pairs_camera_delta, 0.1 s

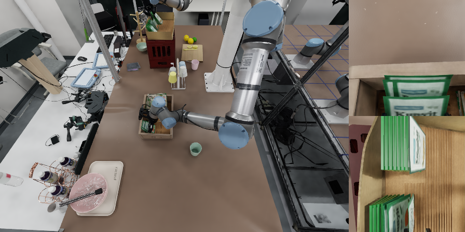R -191 -907 1377, 35 54 76, 94 -18 -31, 24. L -185 81 1116, -31 54 78, 4 -82 57, 75. Camera 1013, -1 -57 -82

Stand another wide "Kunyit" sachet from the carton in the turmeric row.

R: position x=-5 y=-10 z=-12 rotation rx=+0.0 ry=-0.3 rz=+0.0 | L: position x=+5 y=-11 z=-18 rotation rx=+0.0 ry=+0.0 rz=-0.1 grip=-26
